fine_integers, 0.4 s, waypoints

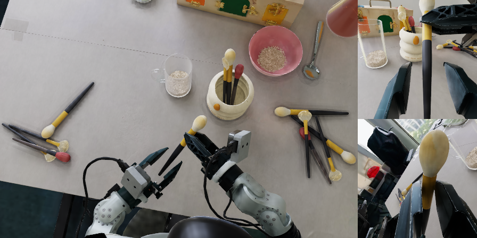R 252 69 155, 54 83 -13, 50 -44 -75, 13. L 203 100 117, 85 -53 -3, -53 -84 10, 39. Camera 91 54 908, 24 6 -97, 25 -97 0
25247,6859,15491,-17907,-1264,-9567,1292,20269,10002,11681,19240,-4551,18183,3888

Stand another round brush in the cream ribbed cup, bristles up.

27844,6343,17027,-18168,-1937,-10158,0,18176,14931,11907,20297,-5263,17274,3900
